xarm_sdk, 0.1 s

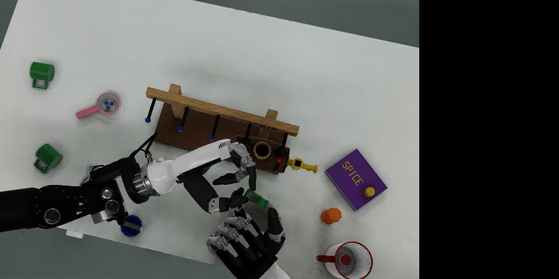R 295 -45 307, 80 -10 60, 36 88 -33, 46, tips -57 128 164, -65 192 181, -59 123 127, -78 125 114, -99 131 105. L 304 -29 319, -39 -84 37, 91 -32 25, 10, tips 5 124 196, 7 169 200, 20 129 150, 41 136 144, 62 141 138. Camera 199 -2 1002, 23 7 -97, 28 -96 0
right.set_servo_cartesian([294.9, -45.0, 307.5, -28.7, 47.2, -44.0])
right.set_gripper_position(565)
right.move_thumb(-57.1, 127.8, 163.8)
right.move_index(-64.6, 192.5, 180.6)
right.move_middle(-59.4, 123.0, 126.6)
right.move_ring(-78.3, 124.5, 114.3)
right.move_little(-98.6, 131.4, 104.5)
left.set_servo_cartesian([303.9, -29.1, 319.1, 34.0, 63.3, -78.0])
left.set_gripper_position(135)
left.move_thumb(5.2, 124.0, 195.6)
left.move_index(7.5, 169.3, 199.8)
left.move_middle(19.7, 128.8, 149.7)
left.move_ring(40.9, 135.6, 144.0)
left.move_little(61.9, 141.4, 138.4)

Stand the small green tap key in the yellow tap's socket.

right.set_servo_cartesian([298.2, -44.0, 318.0, -28.5, 47.2, -43.8])
right.set_gripper_position(651)
right.move_index(-64.7, 192.2, 180.6)
left.set_servo_cartesian([304.0, -29.1, 319.0, 33.8, 63.4, -78.3])
left.set_gripper_position(0)
left.move_thumb(5.2, 123.7, 195.7)
left.move_index(7.5, 169.4, 199.8)
